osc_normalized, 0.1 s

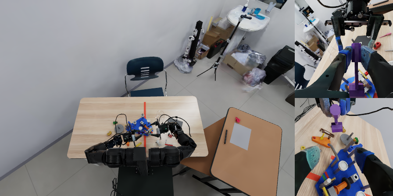R 249 -32 196, -6 98 -20, 86 16 48, 49. L 221 6 228, 30 -95 -4, -83 -23 -51, 12. Camera -172 -30 1359, 53 0 -85, -1 -100 -1

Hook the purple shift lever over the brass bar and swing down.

[-0.001, 0.023, -0.006, -0.002, -0.005, 0.016, -0.06, -0.002, -0.001, 0.002, 0.000, 0.000, 0.000, 1.00]
